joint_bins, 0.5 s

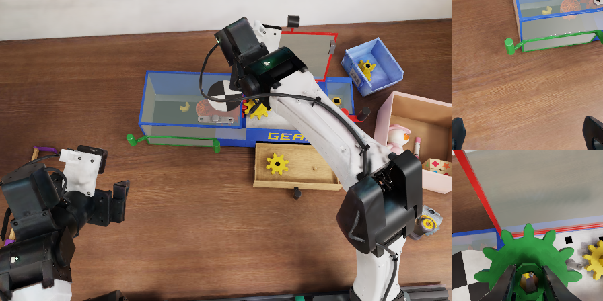R joints 30 117 109 -52 24 36, 474 -60 201, 59 -13 -80, -23 -97 -1, 20. L joints 14 47 45 -48 20 21, 247 250 215, 67 -18 -72, -25 -97 1, 84. Camera 28 23 885, 37 -1 -93, -5 -100 -1

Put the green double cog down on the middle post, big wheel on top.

107 99 70 169 117 113 19 128 128 128 128 128 128 218
